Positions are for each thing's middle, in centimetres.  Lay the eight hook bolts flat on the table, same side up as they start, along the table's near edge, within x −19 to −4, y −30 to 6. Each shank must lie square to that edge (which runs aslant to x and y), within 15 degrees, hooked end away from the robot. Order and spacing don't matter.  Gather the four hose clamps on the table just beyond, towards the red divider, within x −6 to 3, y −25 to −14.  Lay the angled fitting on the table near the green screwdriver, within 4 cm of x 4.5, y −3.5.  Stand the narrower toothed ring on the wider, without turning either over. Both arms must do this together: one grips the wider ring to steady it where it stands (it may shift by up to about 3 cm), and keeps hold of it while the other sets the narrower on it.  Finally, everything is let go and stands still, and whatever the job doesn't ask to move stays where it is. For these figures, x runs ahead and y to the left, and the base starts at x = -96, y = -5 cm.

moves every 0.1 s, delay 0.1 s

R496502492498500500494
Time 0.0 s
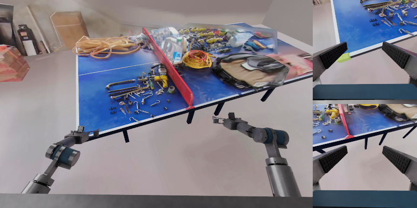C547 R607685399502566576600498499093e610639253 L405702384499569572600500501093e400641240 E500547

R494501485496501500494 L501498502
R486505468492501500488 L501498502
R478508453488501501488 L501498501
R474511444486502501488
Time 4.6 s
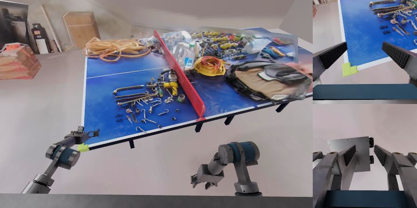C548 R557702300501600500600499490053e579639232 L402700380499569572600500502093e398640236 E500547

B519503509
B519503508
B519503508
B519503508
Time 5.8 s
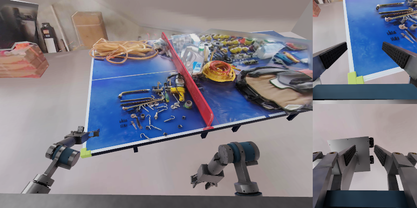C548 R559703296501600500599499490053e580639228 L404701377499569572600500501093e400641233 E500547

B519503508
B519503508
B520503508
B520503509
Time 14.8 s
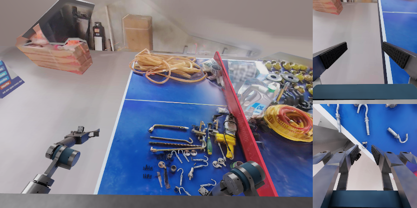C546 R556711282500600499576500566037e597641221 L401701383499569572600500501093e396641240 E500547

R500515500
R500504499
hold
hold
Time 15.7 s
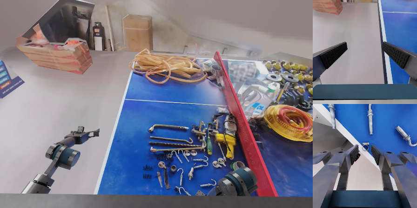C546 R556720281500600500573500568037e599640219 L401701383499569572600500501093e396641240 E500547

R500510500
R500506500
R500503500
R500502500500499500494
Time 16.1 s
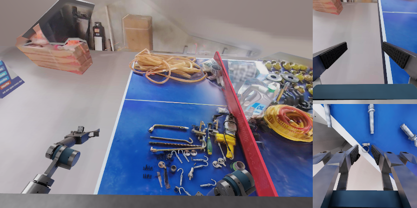C546 R556723281500600500573500568037e600640218 L401701383499569572600500501093e396641240 E500547

R500501500500499500494
R500500500500500500488
R500500500500500500488
R500500500500500500488
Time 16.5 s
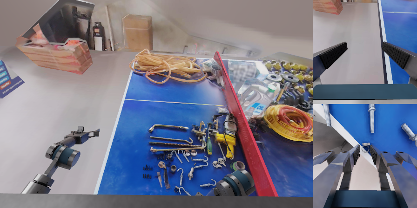C546 R556723281500600500573500568023e600640218 L401701383499569572600500501093e396641240 E500547

R500500500500500500493
R500500500500500500494
R500492500500500500494
R500484500500500500504
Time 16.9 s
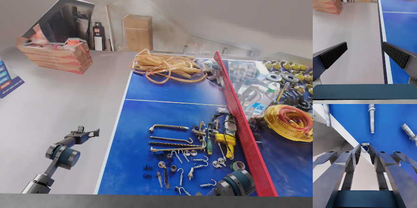C546 R556722281501600500573500568023e600640219 L401701383499569572600500501093e396641240 E500547

R502476502
R503470503
R515479512500503500500
R526489520500504500500
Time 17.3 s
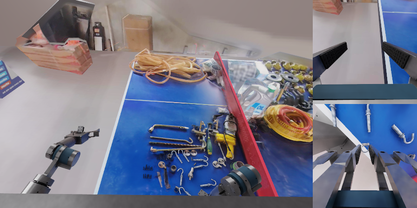C546 R559712283500600500574500567023e601640222 L401701383499569572600500501093e396641240 E500547

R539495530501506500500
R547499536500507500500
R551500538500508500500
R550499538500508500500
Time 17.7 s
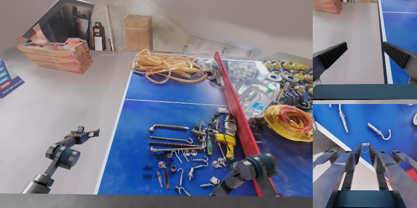C546 R575711295500600500579500561023e606640228 L401701383499569572600500501093e396641240 E500547

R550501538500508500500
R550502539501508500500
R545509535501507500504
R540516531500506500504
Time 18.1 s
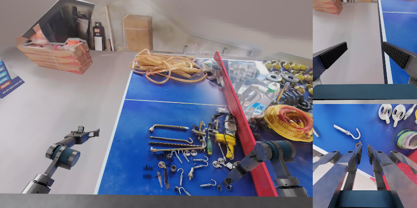C546 R596712310500600500586500552016e614639237 L401701383499569572600500501093e396641240 E500547

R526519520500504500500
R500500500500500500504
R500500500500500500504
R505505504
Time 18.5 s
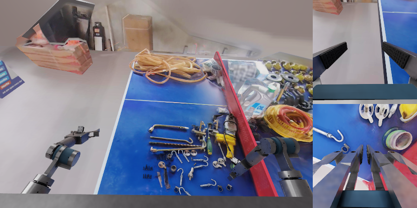C546 R603716316500600500587500549008e616638241 L401701383499569572600500501093e396641240 E500547

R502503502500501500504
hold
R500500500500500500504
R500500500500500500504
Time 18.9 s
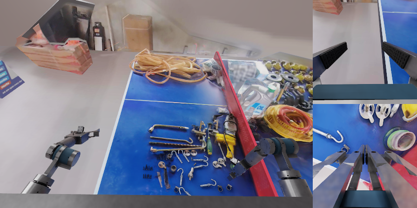C546 R604717316500600499588501548001e616638241 L401701383499569572600500501093e396641240 E500547

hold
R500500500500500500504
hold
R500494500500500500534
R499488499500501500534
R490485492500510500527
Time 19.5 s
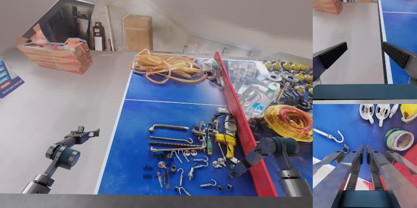C546 R603715316500600500588500548026e615638240 L401701383499569572600500501093e396641240 E500547

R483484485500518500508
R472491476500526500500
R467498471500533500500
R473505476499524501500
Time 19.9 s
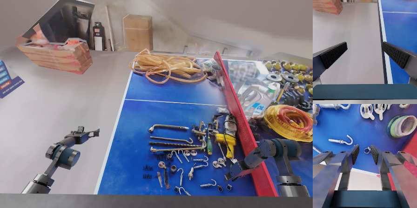C546 R596710309501600500599499516033e609640237 L401701383499569572600500501093e396641240 E500547

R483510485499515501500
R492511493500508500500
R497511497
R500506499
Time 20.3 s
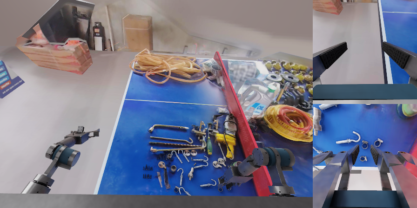C546 R589713304500600500600500496033e601641230 L401701383499569572600500501093e396641240 E500547

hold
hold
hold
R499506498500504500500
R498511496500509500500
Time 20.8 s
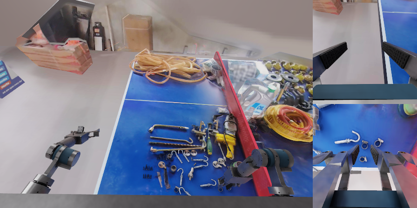C546 R589715304500600500600500494033e600641229 L401701383499569572600500501093e396641240 E500547

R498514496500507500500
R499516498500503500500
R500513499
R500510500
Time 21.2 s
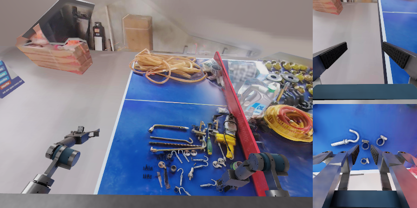C546 R589721303500600500599500487033e598641227 L401701383499569572600500501093e396641240 E500547

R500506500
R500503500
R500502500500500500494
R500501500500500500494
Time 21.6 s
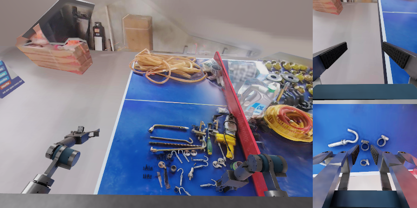C546 R589723303500600500599500487032e598641227 L401701383499569572600500501093e396641240 E500547

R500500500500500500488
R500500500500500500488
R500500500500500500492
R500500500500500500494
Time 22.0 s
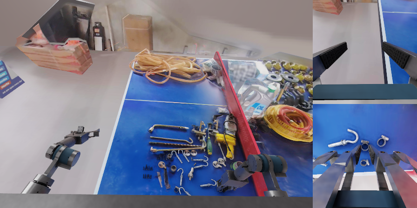C546 R589723303500600500599500487023e598641227 L401701383499569572600500501093e396641240 E500547

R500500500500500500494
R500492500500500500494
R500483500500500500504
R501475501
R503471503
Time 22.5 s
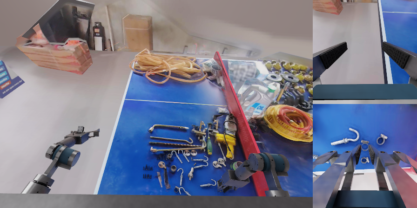C546 R589717302500600499599500487023e599641229 L401701383499569572600500501093e396641240 E500547

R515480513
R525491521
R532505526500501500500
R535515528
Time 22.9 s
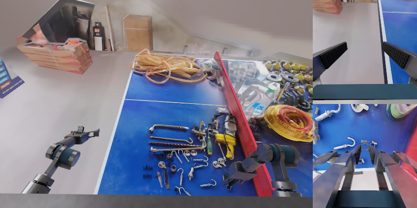C546 R596712308500600500599500486023e601641234 L401701383499569572600500501093e396641240 E500547

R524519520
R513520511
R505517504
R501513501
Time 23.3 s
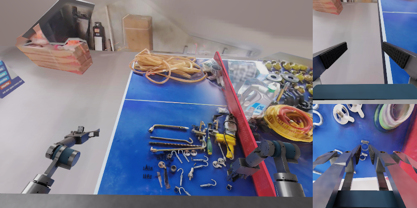C546 R605721315500600499599500485023e605640239 L401701383499569572600500501093e396641240 E500547

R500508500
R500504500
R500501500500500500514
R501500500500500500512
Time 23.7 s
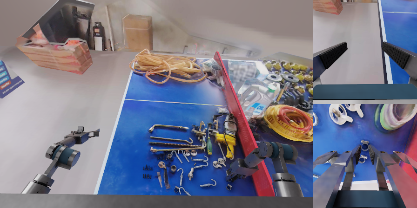C546 R605723316500600500599500485024e605640239 L401701383499569572600500501093e396641240 E500547

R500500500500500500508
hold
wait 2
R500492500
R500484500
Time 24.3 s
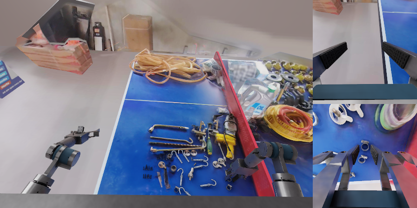C546 R605722315500600499599500486032e605640240 L401701383499569572600500501093e396641240 E500547

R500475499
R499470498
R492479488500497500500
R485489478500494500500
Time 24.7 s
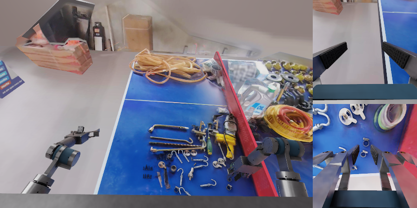C546 R604712314500600500599500487032e605640239 L401701383499569572600500501093e396641240 E500547

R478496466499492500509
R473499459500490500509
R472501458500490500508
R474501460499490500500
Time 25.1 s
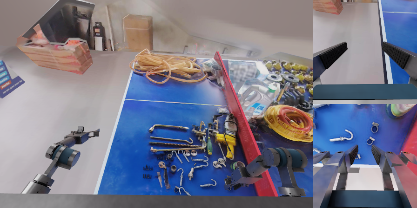C546 R595710300501600500600499499040e604640228 L401701383499569572600500501093e396641240 E500547

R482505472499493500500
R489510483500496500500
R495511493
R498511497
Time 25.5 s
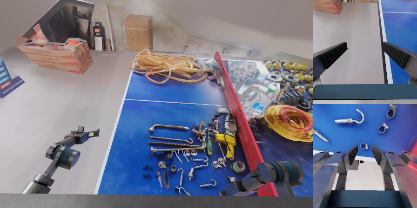C546 R587713290500600499600500508041e603639218 L401701383499569572600500501093e396641240 E500547

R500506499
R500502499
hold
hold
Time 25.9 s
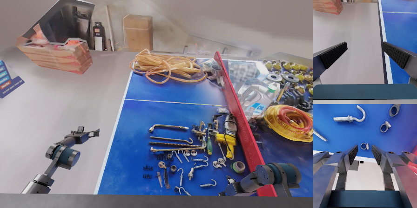C546 R587715290500600500600500508041e603639217 L401701383499569572600500501093e396641240 E500547

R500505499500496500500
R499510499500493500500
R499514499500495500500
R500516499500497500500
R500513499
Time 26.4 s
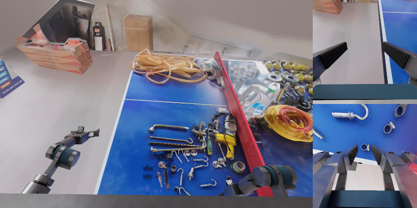C546 R587719290500600500599500515041e604639216 L401701383499569572600500501093e396641240 E500547

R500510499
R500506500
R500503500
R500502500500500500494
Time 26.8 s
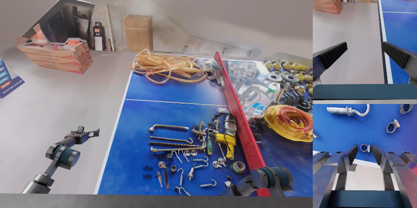C546 R587723290500600500599500516041e604638215 L401701383499569572600500501093e396641240 E500547

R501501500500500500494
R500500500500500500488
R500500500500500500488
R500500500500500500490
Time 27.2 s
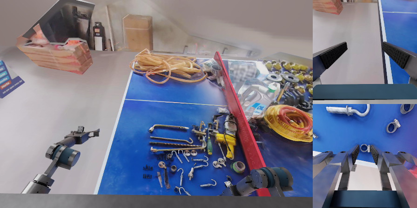C546 R587723290500600500599500516031e604638215 L401701383499569572600500501093e396641240 E500547

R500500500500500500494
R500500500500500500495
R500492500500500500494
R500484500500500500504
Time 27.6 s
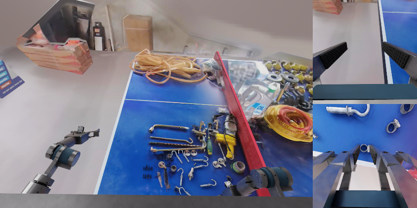C546 R587722290500600499599500516029e604638216 L401701383499569572600500501093e396641240 E500547

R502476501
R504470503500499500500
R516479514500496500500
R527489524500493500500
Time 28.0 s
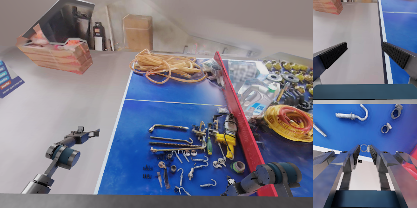C546 R588713291500600499598500518029e606639219 L401701383499569572600500501093e396641240 E500547

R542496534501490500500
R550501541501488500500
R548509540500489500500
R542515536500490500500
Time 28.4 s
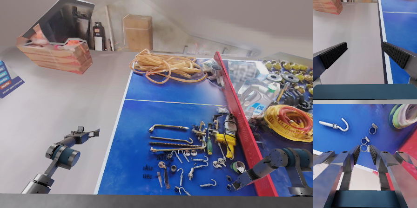C546 R606712305500600499594500534029e616638230 L401701383499569572600500501093e396641240 E500547

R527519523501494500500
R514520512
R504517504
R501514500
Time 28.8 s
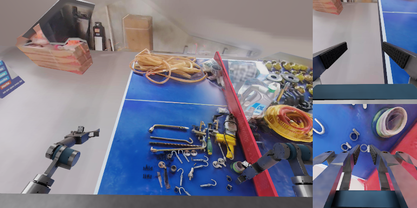C546 R617721313500600500592500540029e621637236 L401701383499569572600500501093e396641240 E500547

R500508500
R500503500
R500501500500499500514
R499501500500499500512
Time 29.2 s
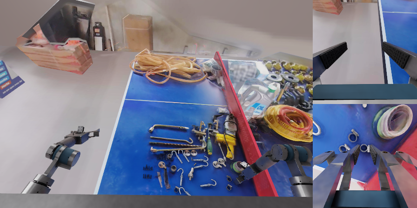C546 R616722313500600500591500541031e621637236 L401701383499569572600500501093e396641240 E500547

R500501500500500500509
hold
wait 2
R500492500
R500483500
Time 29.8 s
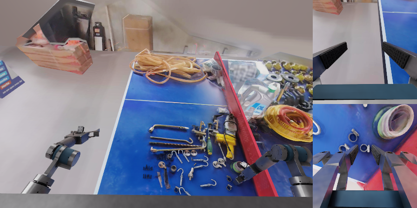C546 R616722313500600500591500541039e621637236 L401701383499569572600500501093e396641240 E500547

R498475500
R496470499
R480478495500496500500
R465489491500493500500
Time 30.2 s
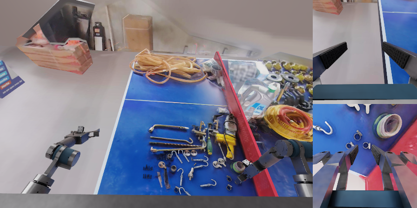C546 R614712312500600500591500542039e621637237 L401701383499569572600500501093e396641240 E500547

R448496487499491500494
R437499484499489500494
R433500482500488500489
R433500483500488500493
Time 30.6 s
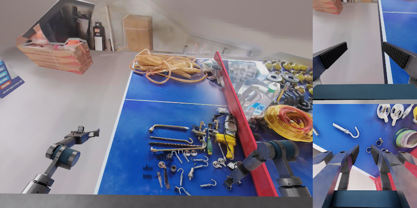C546 R592710307500600499584500555032e613639237 L401701383499569572600500501093e396641240 E500547

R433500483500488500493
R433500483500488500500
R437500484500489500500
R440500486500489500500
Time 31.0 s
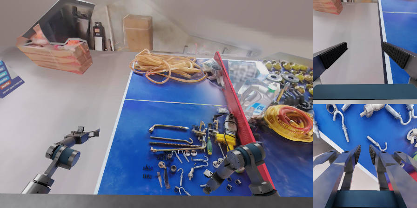C546 R560710299501600499571500570025e599641237 L401701383499569572600500501093e396641240 E500547

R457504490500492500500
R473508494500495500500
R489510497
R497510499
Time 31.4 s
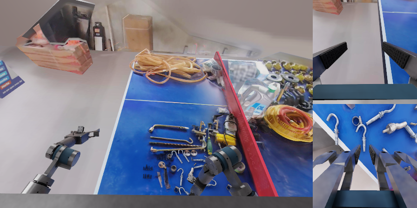C546 R548713296501600499565500576025e592642237 L401701383499569572600500501093e396641240 E500547

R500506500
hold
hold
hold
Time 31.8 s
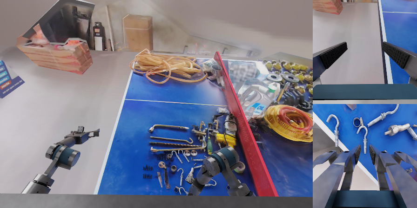C546 R547714296501600499565500576025e591642237 L401701383499569572600500501093e396641240 E500547

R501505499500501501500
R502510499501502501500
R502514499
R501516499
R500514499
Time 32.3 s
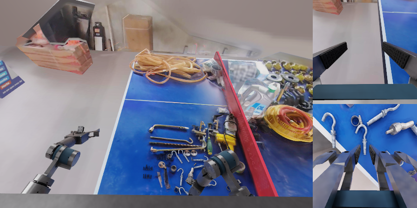C546 R548719296500600500566500575025e592642235 L401701383499569572600500501093e396641240 E500547

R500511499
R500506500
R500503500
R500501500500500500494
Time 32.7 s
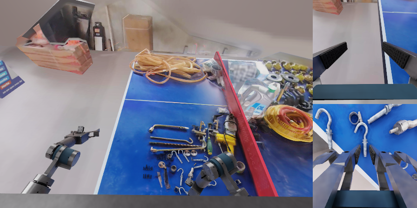C546 R547722296500600500566500575025e593642234 L401701383499569572600500501093e396641240 E500547

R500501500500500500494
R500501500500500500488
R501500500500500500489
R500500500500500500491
